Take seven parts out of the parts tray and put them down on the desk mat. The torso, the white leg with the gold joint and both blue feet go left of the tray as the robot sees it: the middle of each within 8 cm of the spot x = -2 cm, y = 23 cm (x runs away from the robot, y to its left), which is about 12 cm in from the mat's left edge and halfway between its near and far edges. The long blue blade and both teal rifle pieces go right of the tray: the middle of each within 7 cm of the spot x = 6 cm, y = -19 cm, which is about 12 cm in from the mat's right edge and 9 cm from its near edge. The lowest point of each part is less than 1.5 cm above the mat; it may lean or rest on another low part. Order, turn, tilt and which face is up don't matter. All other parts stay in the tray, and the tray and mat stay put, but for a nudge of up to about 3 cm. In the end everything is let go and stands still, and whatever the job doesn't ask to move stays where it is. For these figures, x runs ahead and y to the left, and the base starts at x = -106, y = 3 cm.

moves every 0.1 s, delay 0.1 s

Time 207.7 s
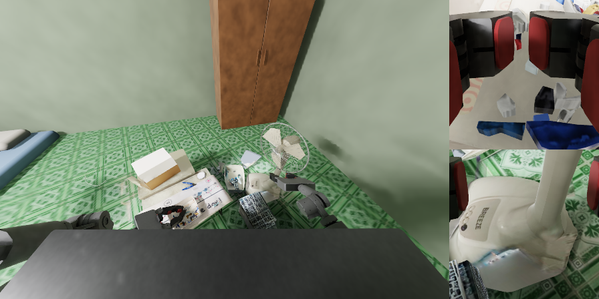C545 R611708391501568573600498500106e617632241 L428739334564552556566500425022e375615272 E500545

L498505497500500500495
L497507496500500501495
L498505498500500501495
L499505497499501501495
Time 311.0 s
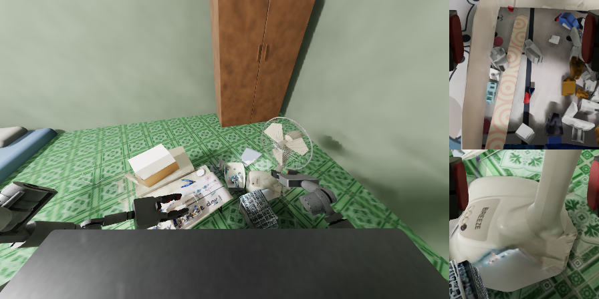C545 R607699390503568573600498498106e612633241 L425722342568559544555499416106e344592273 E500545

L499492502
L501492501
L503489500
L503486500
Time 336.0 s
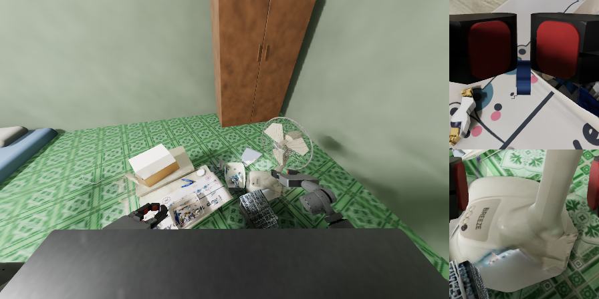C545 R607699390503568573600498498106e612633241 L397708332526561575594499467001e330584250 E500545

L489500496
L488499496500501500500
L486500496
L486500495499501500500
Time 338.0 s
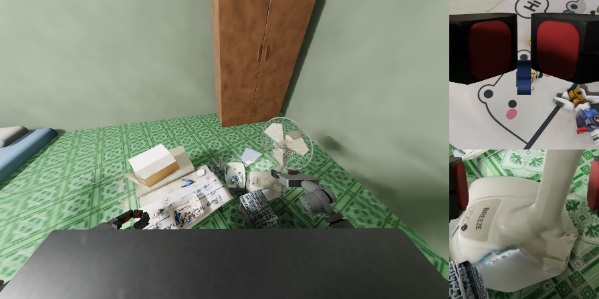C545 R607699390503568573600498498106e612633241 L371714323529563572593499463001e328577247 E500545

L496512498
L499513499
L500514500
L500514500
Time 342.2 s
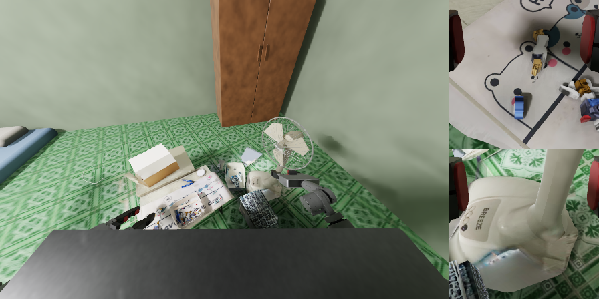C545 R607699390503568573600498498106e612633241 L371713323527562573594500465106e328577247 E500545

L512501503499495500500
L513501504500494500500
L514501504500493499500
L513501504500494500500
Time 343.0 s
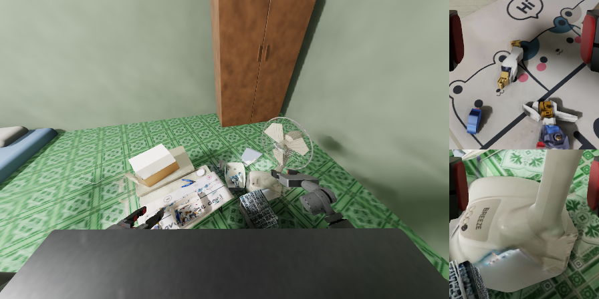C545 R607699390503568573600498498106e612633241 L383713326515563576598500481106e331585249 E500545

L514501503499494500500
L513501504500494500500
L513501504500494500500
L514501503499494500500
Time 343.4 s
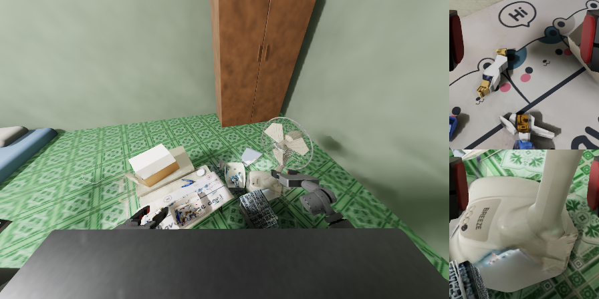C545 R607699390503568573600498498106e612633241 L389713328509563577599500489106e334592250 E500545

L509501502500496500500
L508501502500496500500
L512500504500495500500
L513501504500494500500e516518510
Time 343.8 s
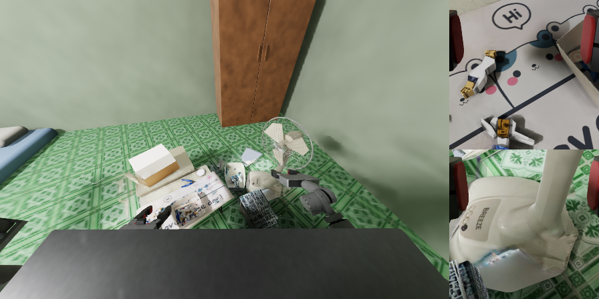C545 R607699390503568573600498498106e612633241 L393713329503563577600500496106e339599252 E500545

L514501504499494499500e518518511
L514500504499494499500
L514501504500494500500
L508501502500496500500
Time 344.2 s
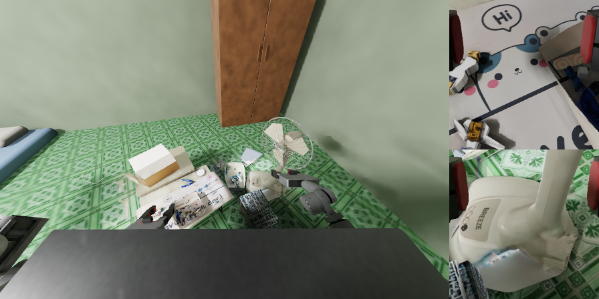C545 R607699390503568573600498498106e612633241 L399713331496564577600500505106e346606255 E500545

L510500502500496500500
L511500504500495500500
L515501504500494500500e523517509
L514501504500494500500e525516509
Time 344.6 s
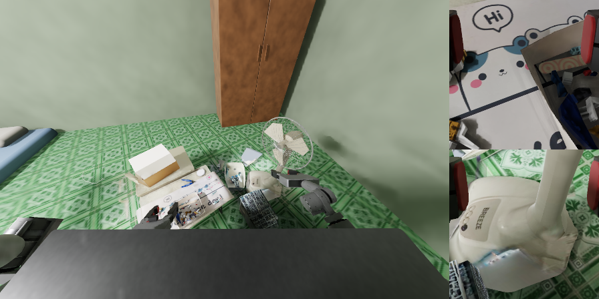C545 R607699390503568573600498498106e612633241 L404714332491564576599500512106e353613256 E500545

L513500504499494500500
L514501503499494500500
L509501502500496500500
L508500503500497500500
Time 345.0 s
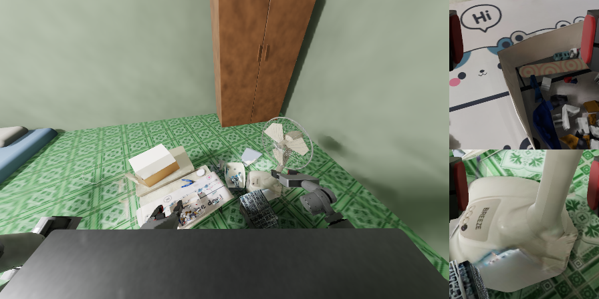C545 R607699390503568573600498498106e612633241 L410714334485564575598499520106e363619258 E500545

L510501503500496500500
L511500503500495499500
L510500502500496499500
L508501503500496500500
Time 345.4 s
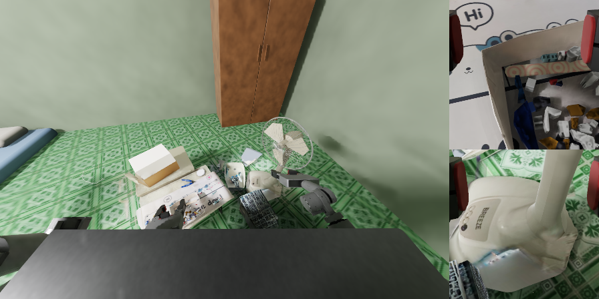C545 R607699390503568573600498498106e612633241 L414714336481564574597499525106e370623258 E500545

L508501502500497500500
L507500502500497500500
L505500502
L506500501499498500500
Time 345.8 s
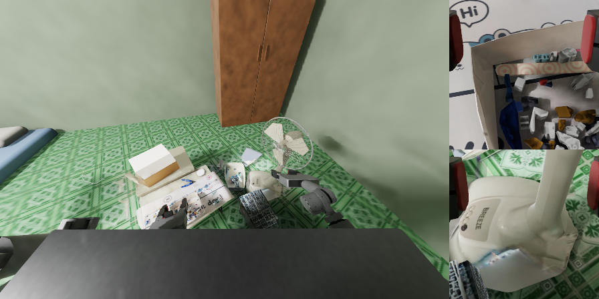C545 R607699390503568573600498498106e612633241 L417714336478564573595499530106e376625258 E500545

L505500501499497500500
L504500501
L503501501500499500500
L504501501500498500500
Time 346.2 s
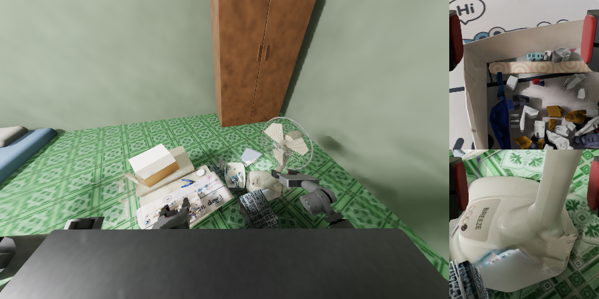C545 R607699390503568573600498498106e612633241 L419714337476565572595500533106e380626259 E500545

L504500501
L504500502
L503500501500498500500
L503500501
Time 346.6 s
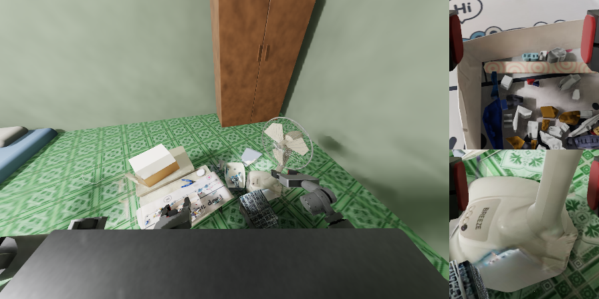C545 R607699390503568573600498498106e612633241 L420714338474565571594500535106e383627259 E500545

L503500501
L503500501500498500500
L503500501
L504500501
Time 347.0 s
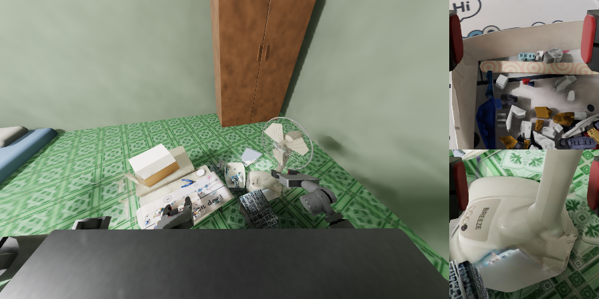C545 R607699390503568573600498498106e612633241 L422714338472565571593499537106e386628259 E500545

L503501501500498500500
L502500501
hold
hold
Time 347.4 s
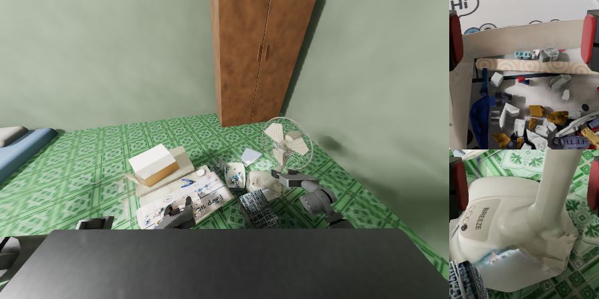C545 R607699390503568573600498498106e612633241 L423714338471565570592499539106e388628259 E500545

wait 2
L502502501497499495500
L505504503493498489500
L505505505492497486500
L504506504493497486500
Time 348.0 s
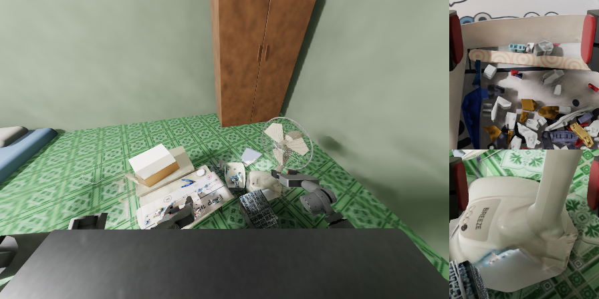C545 R607699390503568573600498498106e612633241 L424715339476572565591492541106e384626261 E500545

L503510502496498491500
L502513501498499496500
L501508500
L501508500
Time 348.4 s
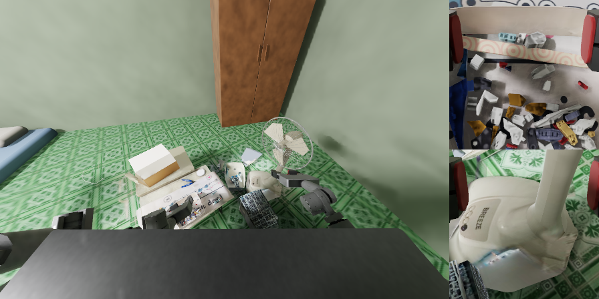C545 R607699390503568573600498498106e612633241 L425719340483578560589485544106e377624263 E500545

L499512500
L499512500
L499508499
L497505497
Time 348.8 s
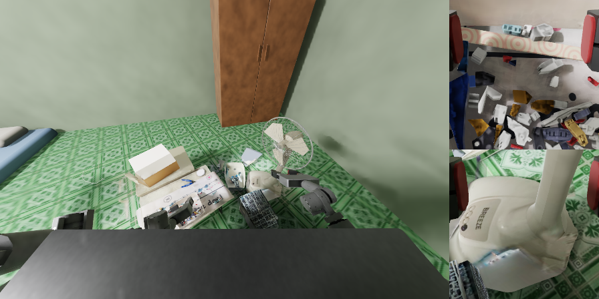C545 R607699390503568573600498498106e612633241 L425723340483578560588485544106e377624262 E500545

L494503496
L493501496
L494501498
L495501498
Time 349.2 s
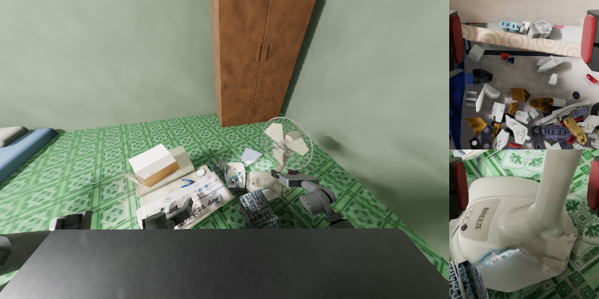C545 R607699390503568573600498498106e612633241 L424724339484578561588484544106e376624261 E500545

L495500497
L495500497
L495500498
L495500498
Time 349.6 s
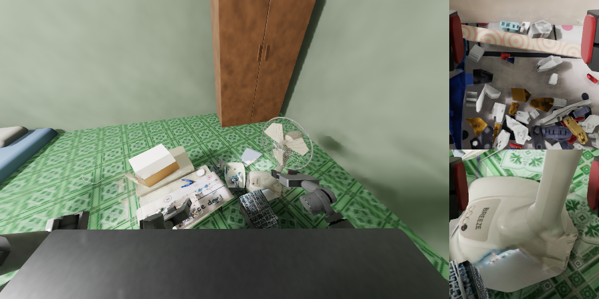C545 R607699390503568573600498498106e612633241 L421724338484578560588484544106e374623261 E500545

L495500498
L496501498
L497501498
L497500498
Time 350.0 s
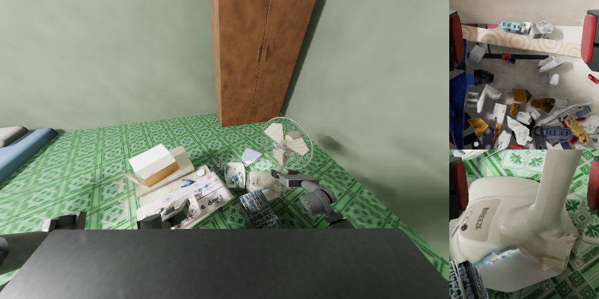C545 R607699390503568573600498498106e612633241 L419724337483578560588485544106e372623260 E500545

L498500499
L497501499e497497505
L497500499e496496505
L497499499
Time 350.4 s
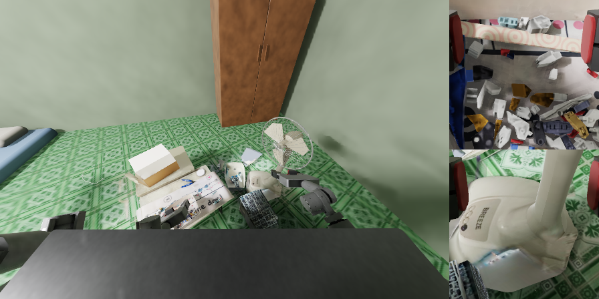C545 R607699390503568573600498498106e612633241 L419724336484578560588484544106e371622261 E500545

L496500499
L497501499
L497501499
L497500499
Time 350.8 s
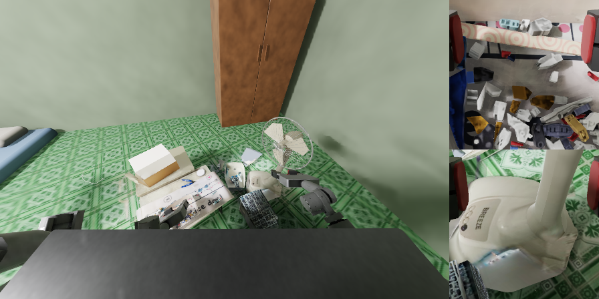C545 R607699390503568573600498498106e612633241 L417724336483578560588485544106e369621261 E500545

L497500498
hold
hold
hold
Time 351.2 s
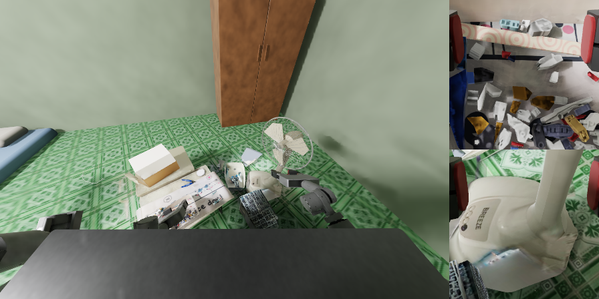C545 R607699390503568573600498498106e612633241 L416724336483578560588485544106e369621261 E500545

hold
L500501501499498501500
L500503501498497503500
L500504501498498504500
L501503501498498503500
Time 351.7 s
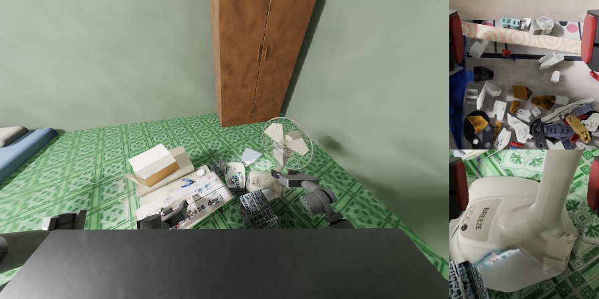C545 R607699390503568573600498498106e612633241 L415725335480579559588488546106e372622262 E500545

L500503501498497503500
L499503501498497503500
L499503501498498503500
L499504501498498503500
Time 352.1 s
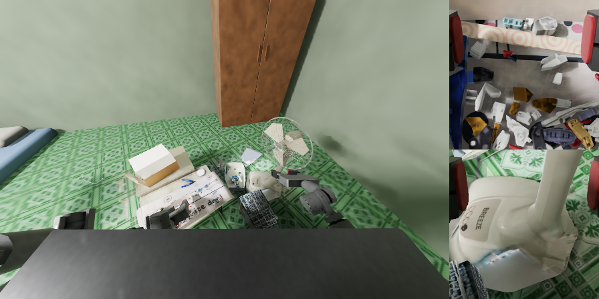C545 R607699390503568573600498498106e612633241 L415726336474579556587494549106e378624263 E500545

L500503500
hold
hold
hold
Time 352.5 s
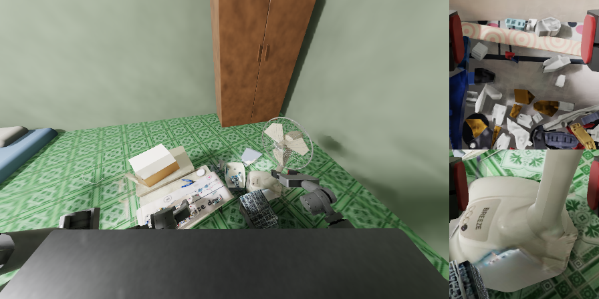C545 R607699390503568573600498498106e612633241 L415727336472579554586496551106e381625264 E500545

hold
hold
L500502500500501500500
L501503500500502500500
L501503500
L501502500
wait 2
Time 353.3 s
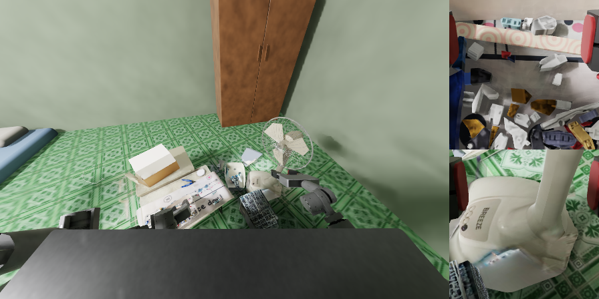C545 R607699390503568573600498498106e612633241 L416727337472579555587496549106e380624264 E500545

L500497499504500494500
L499494499507500488500
L498493499507499487500
L499493500507499487500
L500494500507500487500
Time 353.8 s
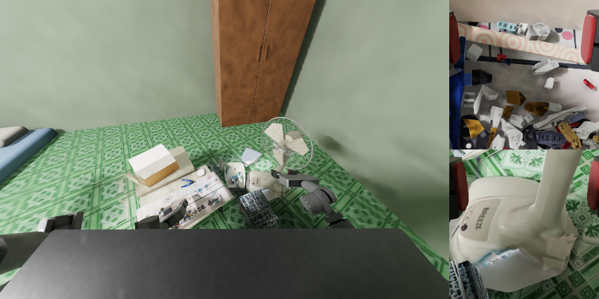C545 R607699390503568573600498498106e612633241 L415724337484577562585479548106e368621259 E500545

L499494500507500488500
L499494500507500488500
L500493500507500488500
L499495499505500491500
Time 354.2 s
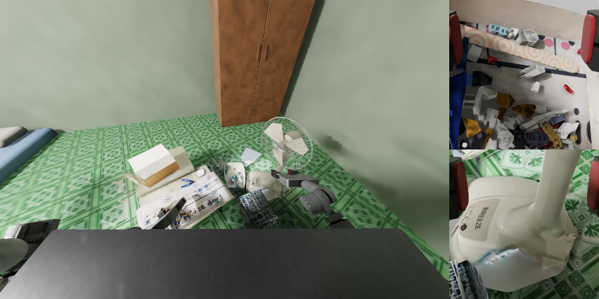C545 R607699390503568573600498498106e612633241 L415722337498572570579458545106e356616253 E500545

L500497499504500493500e488491497
L500498500502500496500e494494501
hold
hold
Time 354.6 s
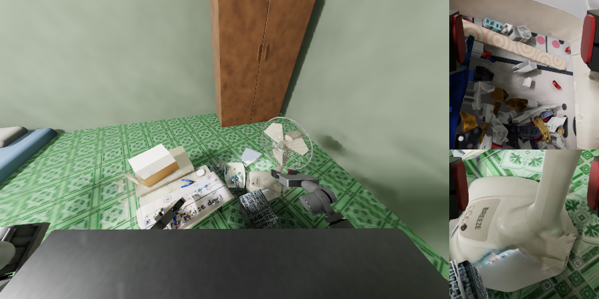C545 R607699390503568573600498498106e612633241 L415721336504569572575450543106e351612250 E500545

hold
hold
L503505501496500507500
L505509502493500513500
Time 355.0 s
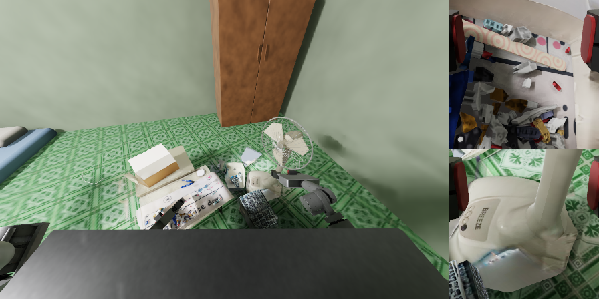C545 R607699390503568573600498498106e612633241 L415722336502570572576452544106e352613251 E500545

L503507501495500508500
L503505502496500507500
L503507502494500509500
L504507502494500509500
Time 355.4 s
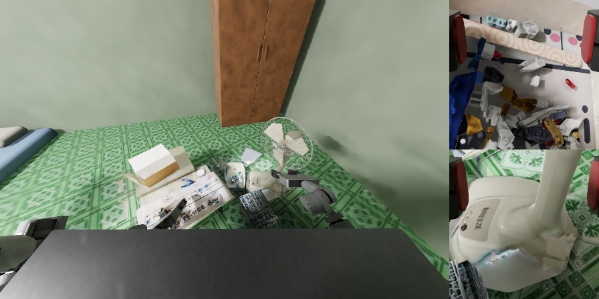C545 R607699390503568573600498498106e612633241 L416724337492575566582467547106e360618256 E500545

L503504501497499505500
L505502500499501502500
L507502501499504501500
L506501501499504501500e499496508
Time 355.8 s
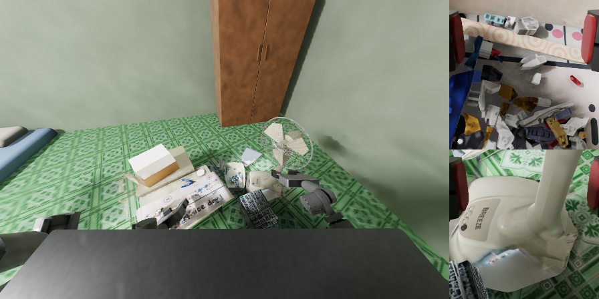C545 R607699390503568573600498498106e612633241 L418726338488577563585476547106e367620260 E500545

L504500501
L504500502500502500500
L505500501500504500500
L505501500500504499500
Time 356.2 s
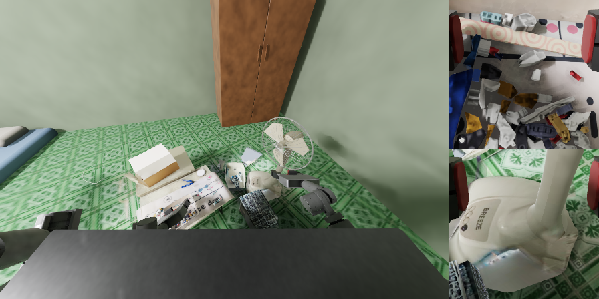C545 R607699390503568573600498498106e612633241 L420726338490577563588477542106e366619262 E500545

L504501500500503499500
L504500500500502500500
L503500500500502500500
L503500500500503500500
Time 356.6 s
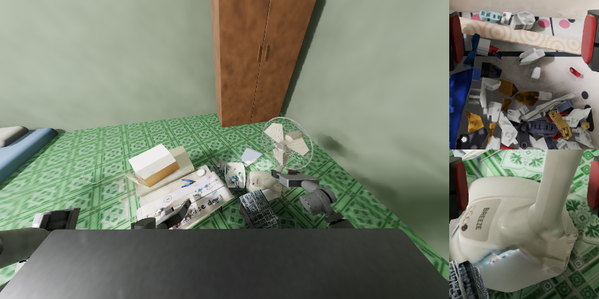C545 R607699390503568573600498498106e612633241 L421726339493577564589476538106e365618263 E500545

L504500500500503499500
L504501500500503499500
L505501500500503500500
L504500500500503500500
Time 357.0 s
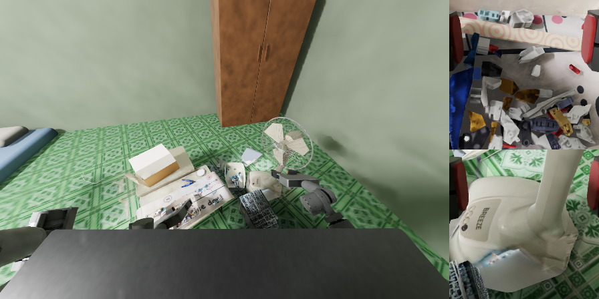C545 R607699390503568573600498498106e612633241 L423726339496577564591476534106e363617263 E500545

L504500500
L504501500500502499500
L504500501
L503500501
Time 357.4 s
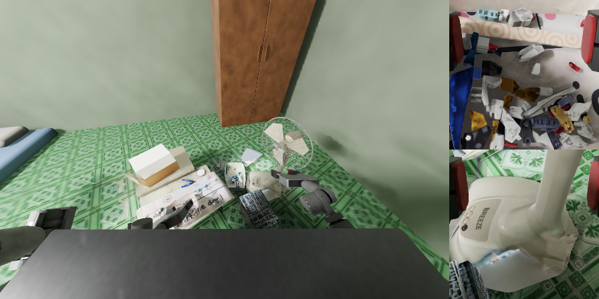C545 R607699390503568573600498498106e612633241 L425726339499577564592476530106e362616263 E500545

hold
Le500498505
Le500498505
hold
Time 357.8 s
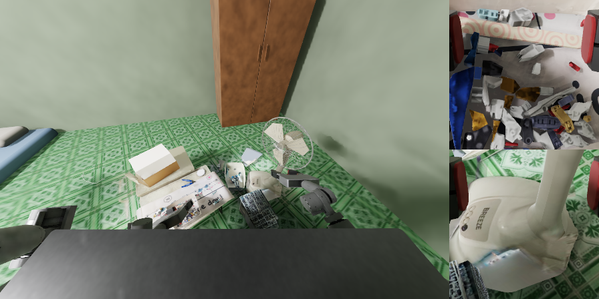C545 R607699390503568573600498498106e612633241 L425726339499577564592476530106e362616264 E500545

hold
hold
L502501500498503506500
L504501500497505512500
L505501500498506508500
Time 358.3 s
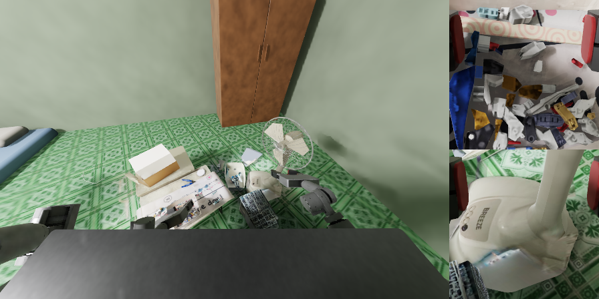C545 R607699390503568573600498498106e612633241 L425726339496578563594482528106e364616266 E500545

L506501500499507503500
L505501500499508502500
L503500501500505501500
L503500501500504500500
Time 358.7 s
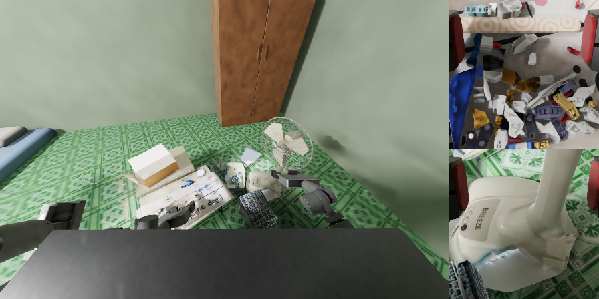C545 R607699390503568573600498498106e612633241 L428727338498579561597487520106e366616269 E500545

L504499500500505500500
L503499499500506500500
L504500500500506500500
L504500500501505500500
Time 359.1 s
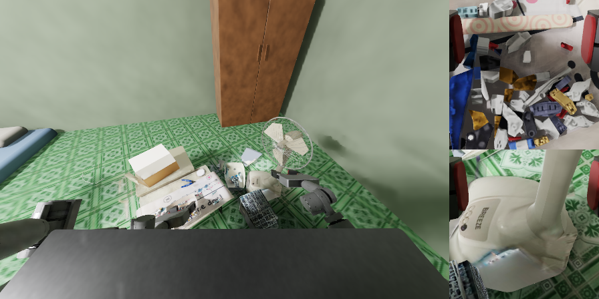C545 R607699390503568573600498498106e612633241 L429727338503579561598487513106e363614269 E500545

L502499500501503500500
L502500499500504500500
L503500500500505499500
L503499500500505499500
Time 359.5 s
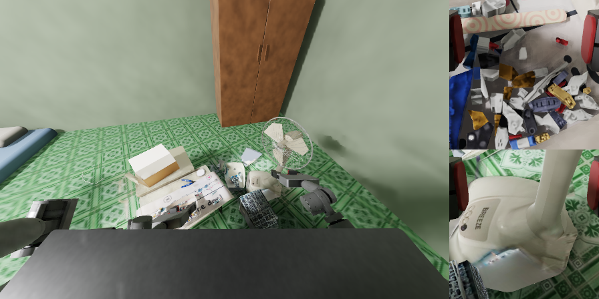C545 R607699390503568573600498498106e612633241 L430727338507579561599486507106e360612269 E500545

L504499500500505500500
L504500500500505500500
L504499499500505500500
L503499499500505499500
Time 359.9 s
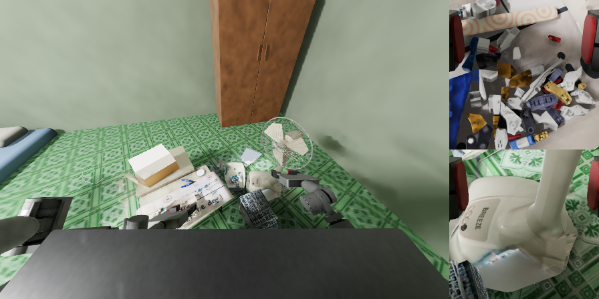C545 R607699390503568573600498498106e612633241 L432727338512579561599485500106e357609270 E500545

hold
hold
hold
hold
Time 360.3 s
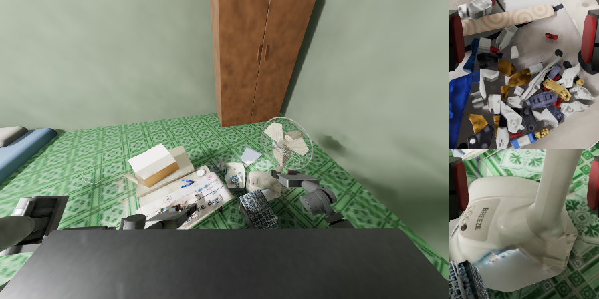C545 R607699390503568573600498498106e612633241 L432726338514578560599484497106e355607270 E500545

hold
L498494500500500498500
L496489500500500495500
L496490500500500495500
L498491496500500494500
L502490492500500492500
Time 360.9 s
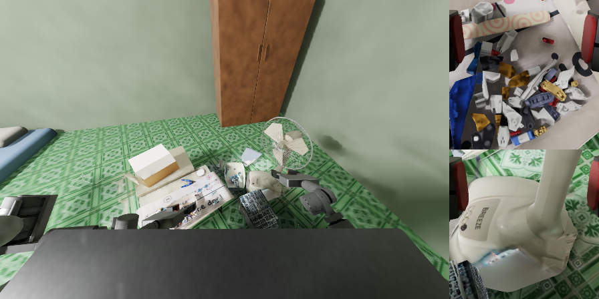C545 R607699390503568573600498498106e612633241 L431723337520578560598478496106e350603269 E500545

L502489492500500491500
L501493494500500494500
L502497495500500495500
L503498494499500494500e493493496
